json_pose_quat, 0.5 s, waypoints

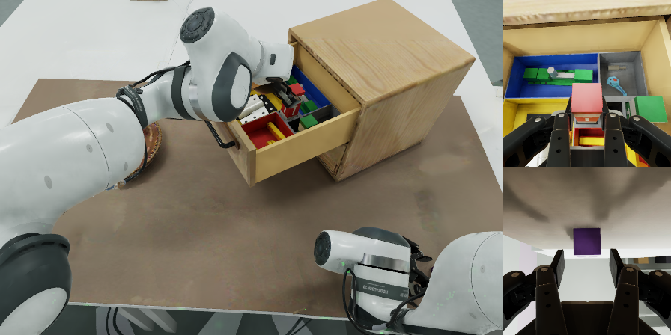R 284 -427 40, 7 -86 -50, 100 8 1, 50. L 611 -71 293, 38 -51 -77, -86 -51 -8, 33. Camera -2 -3 862, 57 3 -82, 5 -100 0
{"right": {"position": [0.284, -0.427, 0.040], "rotation": [0.371, 0.591, 0.633, -0.335], "gripper": 0.050}, "left": {"position": [0.611, -0.071, 0.293], "rotation": [0.132, 0.812, -0.477, 0.311], "gripper": 0.033}}

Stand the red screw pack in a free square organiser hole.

{"right": {"gripper": 0.049}, "left": {"position": [0.613, -0.061, 0.282], "rotation": [0.181, 0.806, -0.458, 0.328], "gripper": 0.021}}
